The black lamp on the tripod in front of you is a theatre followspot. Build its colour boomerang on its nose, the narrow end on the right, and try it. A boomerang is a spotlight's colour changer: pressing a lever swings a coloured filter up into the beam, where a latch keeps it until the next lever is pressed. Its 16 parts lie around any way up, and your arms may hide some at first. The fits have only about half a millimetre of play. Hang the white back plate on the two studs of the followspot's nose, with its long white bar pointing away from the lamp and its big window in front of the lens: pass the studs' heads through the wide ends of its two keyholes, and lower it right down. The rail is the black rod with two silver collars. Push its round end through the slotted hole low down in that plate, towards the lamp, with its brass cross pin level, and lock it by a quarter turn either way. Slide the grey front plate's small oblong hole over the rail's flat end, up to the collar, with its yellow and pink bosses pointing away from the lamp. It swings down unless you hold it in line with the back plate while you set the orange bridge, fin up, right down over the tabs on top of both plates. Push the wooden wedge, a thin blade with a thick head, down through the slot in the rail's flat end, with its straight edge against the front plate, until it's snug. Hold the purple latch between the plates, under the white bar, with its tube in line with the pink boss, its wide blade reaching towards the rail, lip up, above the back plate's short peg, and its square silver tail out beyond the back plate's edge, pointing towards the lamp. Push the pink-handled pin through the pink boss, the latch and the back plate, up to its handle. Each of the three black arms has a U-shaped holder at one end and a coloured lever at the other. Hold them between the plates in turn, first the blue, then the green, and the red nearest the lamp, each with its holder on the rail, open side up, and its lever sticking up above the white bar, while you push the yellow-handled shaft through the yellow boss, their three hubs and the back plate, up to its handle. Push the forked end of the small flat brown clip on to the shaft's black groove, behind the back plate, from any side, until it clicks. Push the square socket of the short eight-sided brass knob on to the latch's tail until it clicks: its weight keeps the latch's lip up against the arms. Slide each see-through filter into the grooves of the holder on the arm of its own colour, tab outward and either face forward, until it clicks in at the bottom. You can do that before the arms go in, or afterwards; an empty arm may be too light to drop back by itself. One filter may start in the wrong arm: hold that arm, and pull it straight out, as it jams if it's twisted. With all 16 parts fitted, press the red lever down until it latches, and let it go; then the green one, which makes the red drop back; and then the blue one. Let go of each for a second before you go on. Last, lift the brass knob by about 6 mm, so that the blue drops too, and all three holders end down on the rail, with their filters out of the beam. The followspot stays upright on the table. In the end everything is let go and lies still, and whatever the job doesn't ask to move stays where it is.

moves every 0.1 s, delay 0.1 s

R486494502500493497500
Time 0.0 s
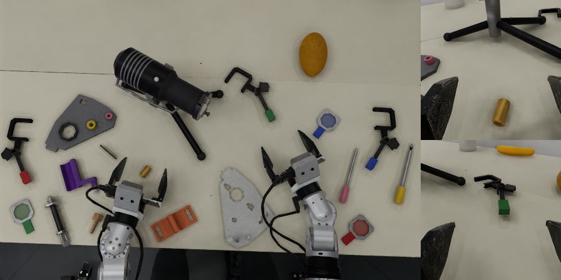C575 R537699303462517591592493540082e550681217 L465698289524523594596509473082e455681201

R472487503500485495500
R474487503500486495500
R481492500497487493500
R486497498493486489500
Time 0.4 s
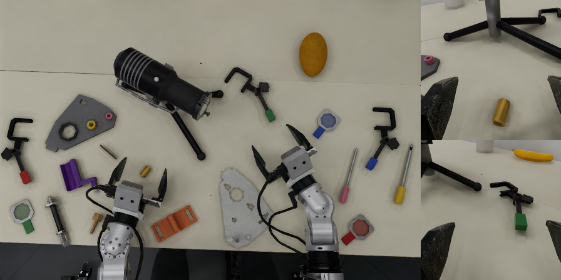C575 R530696304451520585585489551082e552680220 L465698289524523594596509473082e455681201

R489498496491485486460
R491500493489485485460
R493501490489486485462
R494499489490486484481
